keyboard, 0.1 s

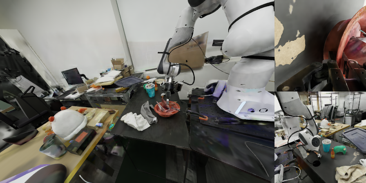R 155 421 504, -36 58 -73, -16 -81 -57, 13. Camera 463, -11 46 88, 97 22 0

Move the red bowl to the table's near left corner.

> x8
